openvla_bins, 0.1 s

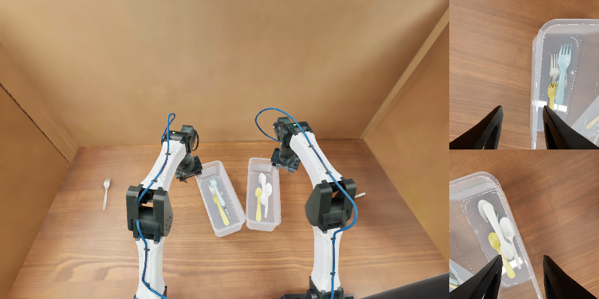R 239 80 882, 11 56 82, 91 28 -31, 42. L -134 114 879, 5 58 81, 93 -32 17, 42. Camera 891, 1 -66 -75

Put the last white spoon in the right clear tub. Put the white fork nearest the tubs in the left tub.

147 130 126 127 137 140 112 106 129 127 130 127 130 112
